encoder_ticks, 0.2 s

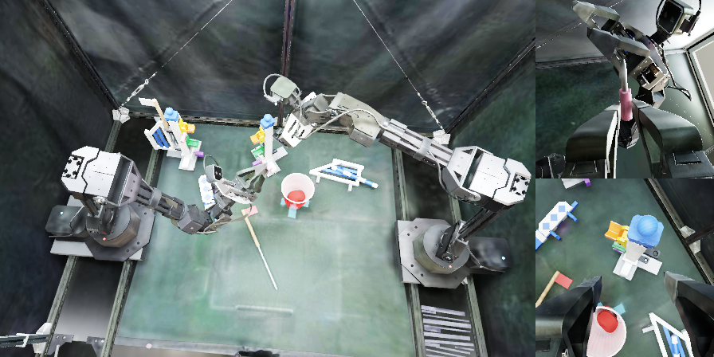R joints -27 7 -11 1 55 -1, 246 4 271, 26 51 -82, 89 -46 0, 60. L joints -2 17 44 142 95 103, 128 38 270, 60 -65 46, -21 43 88, 10. Camera -229 14 984, 42 2 -91, 8 -100 1
1735,2128,1928,2061,2679,2041,60,2028,2241,2547,3668,3132,3215,10

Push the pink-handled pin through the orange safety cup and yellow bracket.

1735,2128,1928,2061,2679,2041,61,2118,2331,2550,3793,3165,3201,0
